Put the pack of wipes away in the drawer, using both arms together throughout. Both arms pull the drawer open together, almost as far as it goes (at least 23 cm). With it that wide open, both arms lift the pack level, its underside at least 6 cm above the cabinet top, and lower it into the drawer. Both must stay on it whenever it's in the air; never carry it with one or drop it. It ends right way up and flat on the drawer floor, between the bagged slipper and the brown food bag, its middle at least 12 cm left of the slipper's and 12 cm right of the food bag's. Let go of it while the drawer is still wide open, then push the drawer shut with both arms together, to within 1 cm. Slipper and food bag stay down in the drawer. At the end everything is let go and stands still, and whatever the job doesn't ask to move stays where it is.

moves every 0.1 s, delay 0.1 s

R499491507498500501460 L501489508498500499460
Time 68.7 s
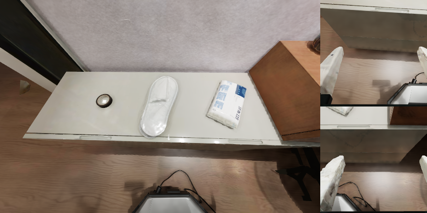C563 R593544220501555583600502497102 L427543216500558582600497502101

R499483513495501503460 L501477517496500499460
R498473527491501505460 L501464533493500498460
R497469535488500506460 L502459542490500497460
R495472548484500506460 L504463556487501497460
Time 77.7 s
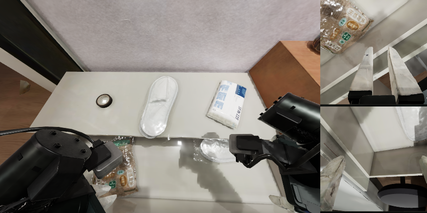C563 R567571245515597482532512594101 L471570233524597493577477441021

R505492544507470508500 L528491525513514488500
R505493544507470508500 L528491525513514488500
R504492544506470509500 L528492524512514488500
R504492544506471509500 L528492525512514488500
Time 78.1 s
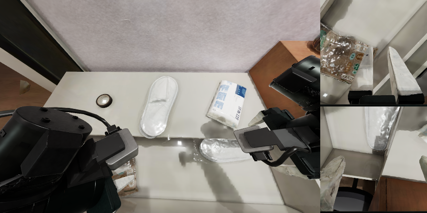C563 R569568261510599495485506599101 L482566244540592506559479422021

R505492545507471508500 L527493526513514489500
R506493545507470508500 L526493527513514489500
R506493545507470508500 L526494527512514489500
R507493544506471508500 L525494527512513489500
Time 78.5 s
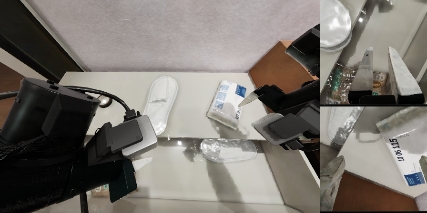C563 R570566278497600505442494581101 L493562254556582512538487409021

R506496542505473507500 L523498526511512490500
R506499541505475507500 L522501526511511491500
R504511534504485505500 L514514523506507495500
R504520528502494502500 L507524520502503498500
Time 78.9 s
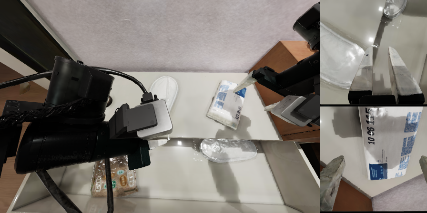C563 R571565294485598509417482553101 L503561264569571514522498402021

R502520516500497501500 L501524514
R501515511 L500518509
R501506505 L499509504
R500499503 L499503501
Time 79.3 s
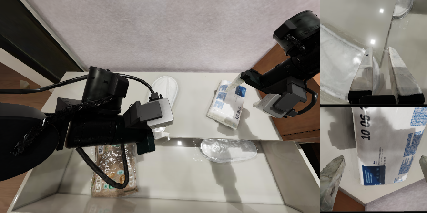C563 R572573299484598508415482550101 L504568269570570514520499402021

R500497501
R500496501
R500496501
R500496501
R500497501
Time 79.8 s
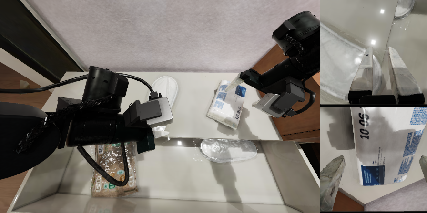C563 R572573299484598508415482550101 L504568270570570514520499402021

R500498501
hold
hold
hold
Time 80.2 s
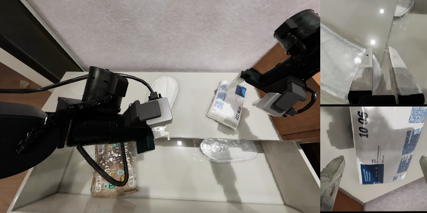C563 R572573300483598508415481550101 L504568269570570514520499402021

hold
R500502501501502500500
R500504503501504499500
R498512503500503499500
R496521503
R495526501
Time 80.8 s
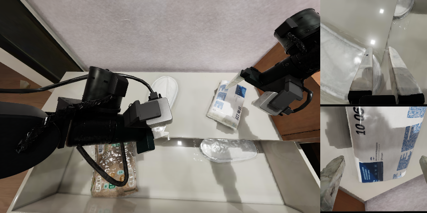C563 R572574302484598511417480552101 L504568269570570514520499402021

R496527499
R497521499
R497516499
R498511498
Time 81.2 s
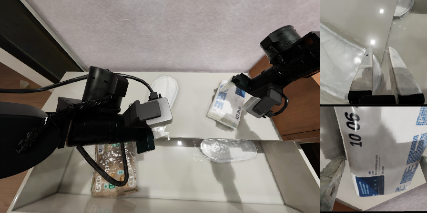C563 R571581303484598512417480552101 L504568269570570514520499402021

R498509497
R499508496498500499495
R499507496498500499495
R499507496498500499492
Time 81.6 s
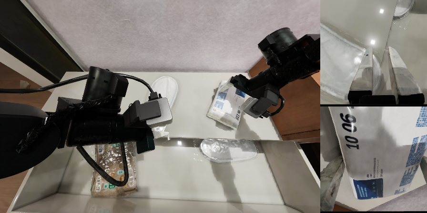C563 R570582303483598512417479552099 L504568269570570514520499402021

R499507496498500499492
R499506496498500500492
R499505497498500500492
R499505497498500500495
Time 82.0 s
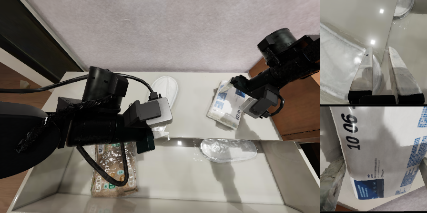C563 R571582303484598512417480552096 L504568269570570514520499402021

R499505497499500500495
R498502495497502501506
R496499494496505502500
R495500493497507502500
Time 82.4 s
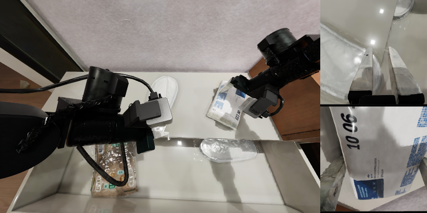C563 R570582303484598511419480555095 L504568269570570514520499402021

R495500493498508501500
R492500488499516500500
R488500485499522500500
R485500481499526501500
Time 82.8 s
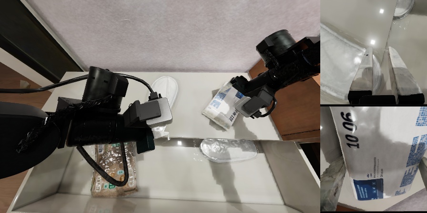C563 R568582301485598513431480570094 L504568269570570514520499402021

R483500480499529501500
R483500480499530501500
R482500480499529502500
R483501482499529502500
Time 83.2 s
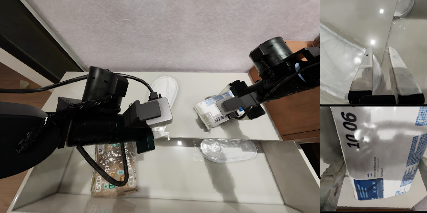C563 R563582294492598518468480593094 L504568269570570514520499402021

R483501483499530501500
R483501484499530501500
R483501484499529501500
R485501485499529501500
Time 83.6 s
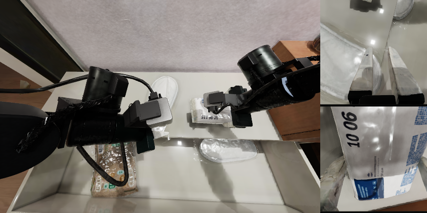C563 R558582289500598520513480597094 L504568269570570514520499402021

R485501486499530501500
R486501487500530501500
R487501489500529501500
R488501491500530501500
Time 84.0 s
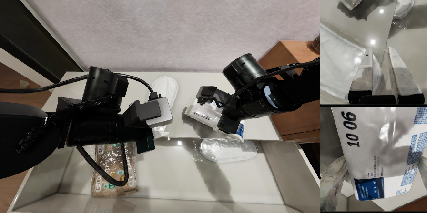C563 R553582284508598519555480581094 L504568269570570514520499402021

R489501493500530501506
R490501495500530501500
R490501496500530501500
R492501497500526501500
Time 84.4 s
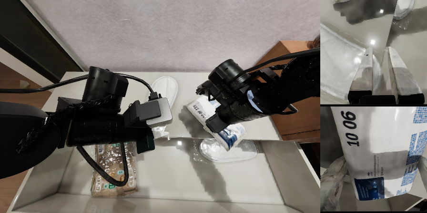C563 R550582281514598514585481548093 L504568269570570514520499402021

R494501499500522501500
R496501500500515501500
R498501501500509501500
R498501501500505501514
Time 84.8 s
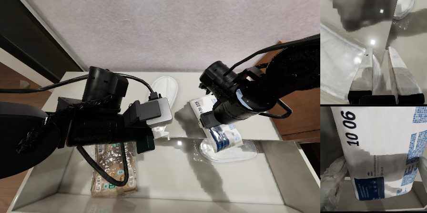C563 R548582280517598510595481524093 L504568269570570514520499402021

R499501501500502501509
R499501501500500501506
R499498502
R499497502
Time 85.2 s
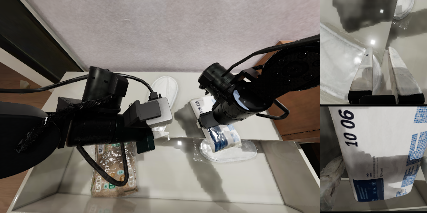C563 R548583279518598509596481521101 L504568269570570514520499402021

R499497503
R499497503
R499497502
R500498501
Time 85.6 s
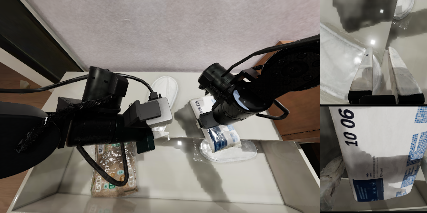C563 R548583279517598508596481521101 L504568269570570514520499402021

hold
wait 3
R499497501501500495500
R499495501502500491500
R497494500503500489500
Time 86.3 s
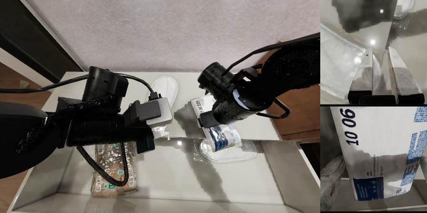C563 R549582280521597509595478521101 L504568269570570514520499402021

R495496497502499488500
R495494497501499492500
R495493498500499497500
R497487499500500501500
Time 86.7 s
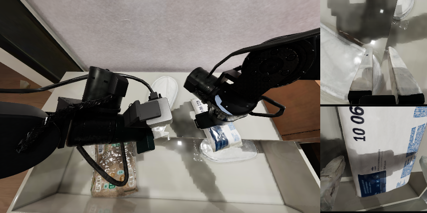C563 R547580279533594512592466520101 L504568269570570514520499402021

R497481500500500504500
R500483501497496507500
R503487502496491509500
R510494503493481517500
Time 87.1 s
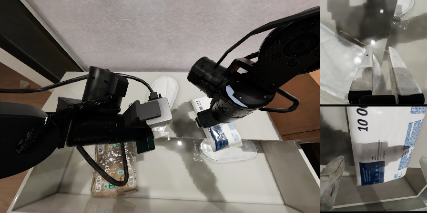C563 R546574279525596510593473526101 L504568269570570514520499402021

R517499503490474523500
R525498505493469528500
R526499505495465532500
R528501505499466533500 L509502502
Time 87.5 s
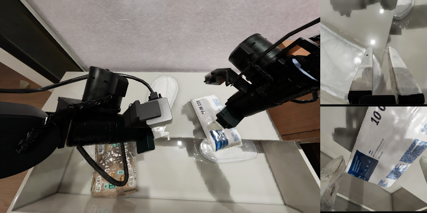C563 R548573280484599500574512567101 L504568269570570514520499402021

R529503506503468534500 L518504504
R530506505510466526500 L539508507501501499500
R532509506516465518500 L555510509
R527506505518467511500 L561512509
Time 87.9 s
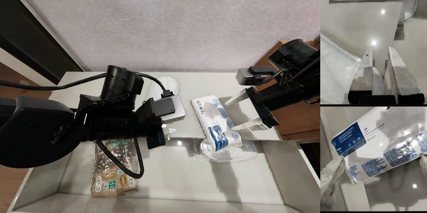C563 R557573281445583490518524595101 L512570273570570515521500402021

R525506505518472505500 L558511508
R517504503513481502500 L542507506
R512502502508489501500 L529503504
R506502501503496501500 L514501501
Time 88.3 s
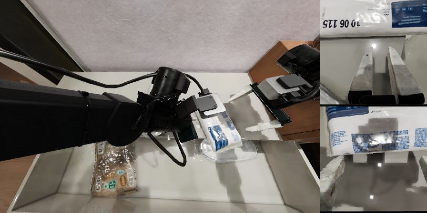C563 R564574283442581488481501598101 L530575275571570514519500402021

R503502500 L507498501
R502502499 L502498499
R502502499 L501498500
R502502499 L501498499
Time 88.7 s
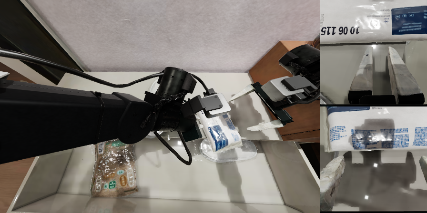C563 R565574283442580488479499598101 L533575276571569514519500402021

R502502499 L501498499
L501498499
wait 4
R501504507500497499500 L500503504500497500500
R502508514500494499500 L500507507500495500500
R500518512501496500500 L501517505500496500500
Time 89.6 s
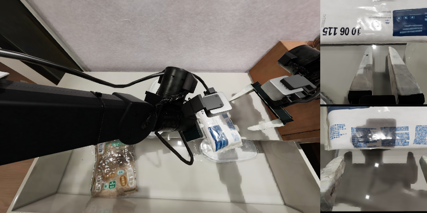C563 R566575285442581486477500597101 L533574277571569516522500402021

R497525505 L502527502
R495522498 L503530499
R493518497 L503526501
R492511497 L505514504
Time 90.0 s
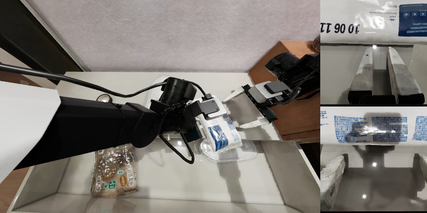C563 R566582287443581487475498597101 L535582277570569517524499403021

R489506497 L507508505
R488502497 L508505504
R487501497 L509505502
R487500497 L509504502
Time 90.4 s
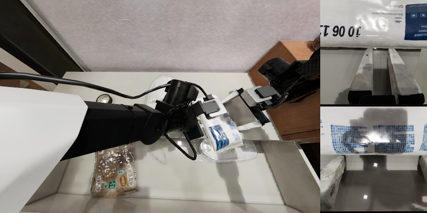C563 R563585286443581486476499597101 L537584279570569518524500403021

R485499496 L510503501
R485498496500497502500 L509501500
R485498496499497503500 L507499499
R485497496499497503500 L507496498
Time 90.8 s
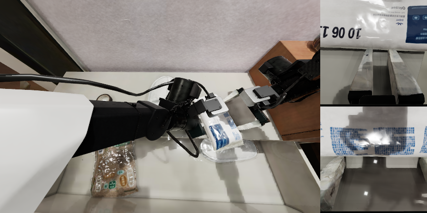C563 R564585287445583488477499597101 L538584280569570517525500403021

R485496495499497504500 L506495498
R485494495500497504500 L506493498
R485493495500497504500 L507491498
R485491495499497504500 L507488498
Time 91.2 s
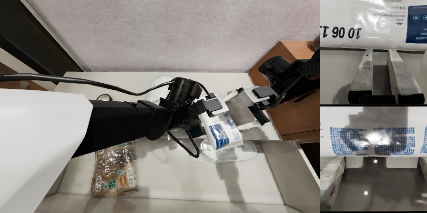C563 R563585287446583488477499597101 L538584280568571517525499403021

R486489496499498504500 L507485498501501497500
R486480496499498504500 L507477499501501497500
R486472497500498504500 L508469501502501497500
R486462498501498504500 L508459502502501497500
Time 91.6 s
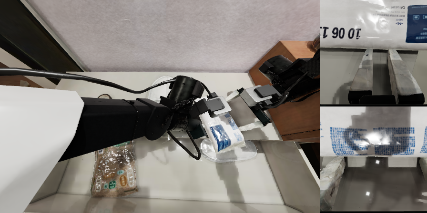C563 R563583285445583486476501597101 L538582279567572516525498403021

R487457498501498503500 L508454502502501496500
R487458498501497503500 L508456502502500496500
R487462499501497504500 L508459502503500496500
R486473498501498504500 L508469501502500496500
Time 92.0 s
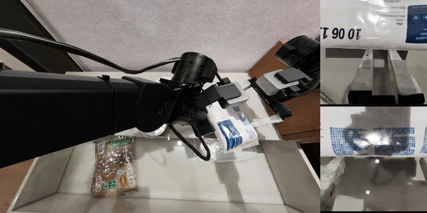C563 R563572285446583486477501597101 L538571279567573516524499403021

R486480498501498504500 L508477501502501496500
R487487498500498504500 L509485500501501496500
R487492496500497504500 L509489500502501496500
R487494496500498504500 L508492500502501496500
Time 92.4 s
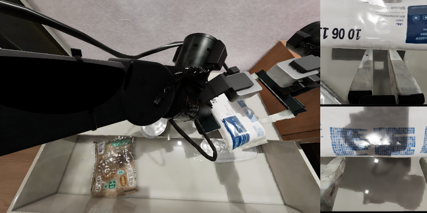C563 R563565286446583487477500597101 L538564279567572517525499403021

R487494497500498504500 L508492499501501496500
R487494497500498504500 L508492499501501496500
R487494497500498504500 L508491499501501496500
R487494496500498504500 L508491500501501496500
R487494497500498504500 L508491500501501496500
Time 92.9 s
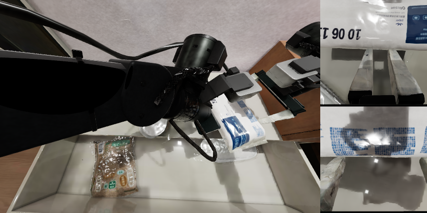C563 R563565286446583487476500597101 L538564279567572517525499403021

R486493496500498504500 L508492499501501496500
R485493495500498504500 L507492498502501496500
R481493488500499504500 L502493492501503496500
R477492482500501504500 L498492486501504496500
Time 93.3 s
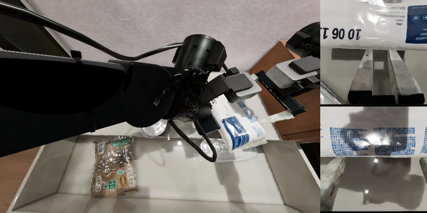C563 R563566285446583487477500597101 L537564279567572516525499403021

R473491471500502504500 L494492478501506496500
R471490465500503505500 L491492471501507496500
R470490458500503505500 L490493465501508496500
R470490454501503505500 L490493461501508496500
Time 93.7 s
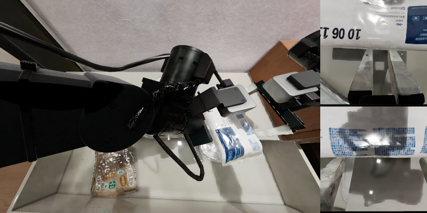C563 R557566276446583490484501599101 L531564271568572513519500402021

R470491452501503504500 L491493459500509496500
R471490452501504505500 L491493459500509496500
R471491453501503505500 L491493460500509496500
R471490454501503505500 L491492459500509496500
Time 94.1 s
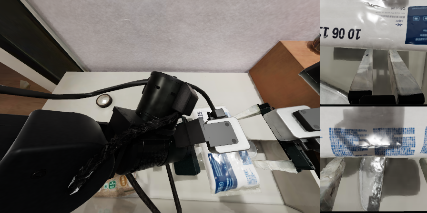C563 R550565259446584495494501600101 L524565257569572507510499401021

R468493457502502505500 L489495463501508496500
R466495460502502506500 L487499465501508496500
R461503466502501507500 L482505470500507495500
R458509471502501506500 L478510475500506495500
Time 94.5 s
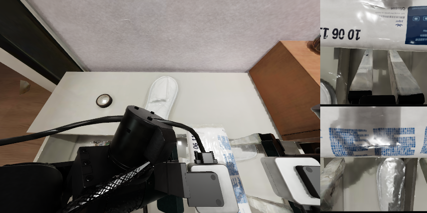C563 R544566245446584499501502600101 L517566245569573501502499400021

R459517480502500506500 L479519483500505496500
R463523485502499506500 L483525487500504496500
R470530493501498505500 L490533495500502496500
R476535498501498505500 L495538499500501496500
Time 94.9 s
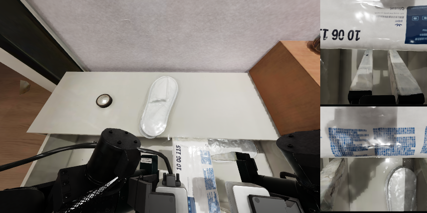C563 R532576237446584503505500600101 L506576237569572497497499400021

R481537503501498505500 L501540504501501496500
R485538506501498505500 L504540506501501496500
R487539505501498505500 L507540507501501496500
R488540505501499505500 L508542507501501496500
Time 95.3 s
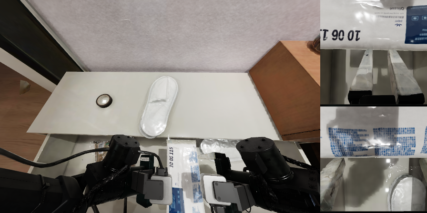C563 R530593238446584502505501600101 L504592238570572496496499400021

R488542502501499505500 L508544503501501496500
R488544500501498505500 L508546501501501496500
R488544499501498505500 L508547500501501496500
R489545499501498504500 L509547500501501496500
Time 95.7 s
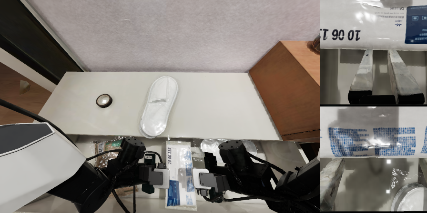C563 R530612238445584502505501600101 L504611238570572496496498400021

R488540500501498505500 L508542501501501497500
R488536501502498505500 L507538502502501497500
R488527502502498505500 L508529503502501496500
R488521501502498504500 L508523502502501496500
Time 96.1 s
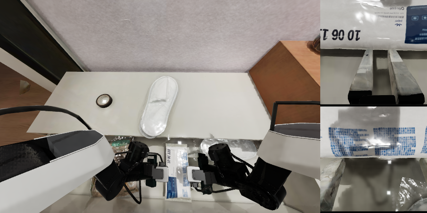C563 R530629237445583501505502600101 L504628238569572496496497400021

R488513502502498504500 L508515503502501496500
R488508502502499504500 L507511503502501496500
R488502503502499505500 L508504503502501496500
R488499503502498505500 L507501503502501497500
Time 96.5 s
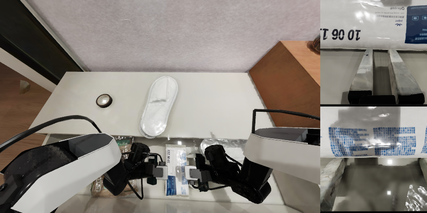C563 R530636237445584501505501600101 L504636237570571496496498400021

R488497503502498504500 L507499502501501497500
R488497503502499504500 L507498502501501497500
R492498502501499504500 L504498502501501497500
R496499501501499504500 L500499502502501497500
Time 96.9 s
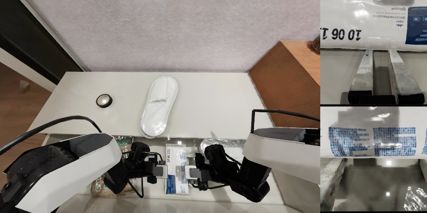C563 R529637238444583502504501600101 L504636238570571496497498400021

R500499501501499503500 L496499502502501497500
R504499500 L493499501
R503498500 L494500500
R500498500 L497500499
